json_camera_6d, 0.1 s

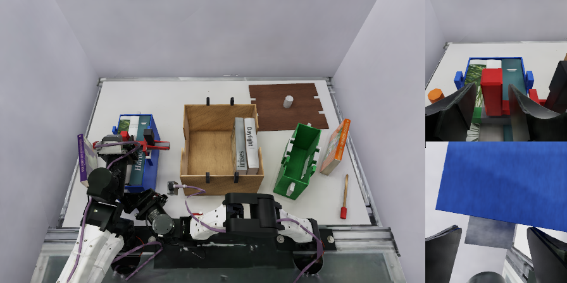R -269 180 840, -63 -66 40, 21 35 91, 75. L -279 -11 815, -3 -91 42, 100 -2 4, 41. Camera 944, 0 -51 -86
{"right": {"position": [-0.269, 0.180, 0.840], "rotation": [0.745, -0.661, 0.086, 0.207, 0.352, 0.913], "gripper": 0.075}, "left": {"position": [-0.279, -0.011, 0.815], "rotation": [0.025, -0.419, -0.908, 0.999, -0.017, 0.036], "gripper": 0.041}}

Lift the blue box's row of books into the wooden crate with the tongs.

{"right": {"position": [-0.276, 0.182, 0.835], "rotation": [0.728, -0.679, 0.096, 0.210, 0.354, 0.912], "gripper": 0.076}, "left": {"position": [-0.276, -0.012, 0.818], "rotation": [0.004, -0.424, -0.906, 1.000, -0.013, 0.011], "gripper": 0.041}}
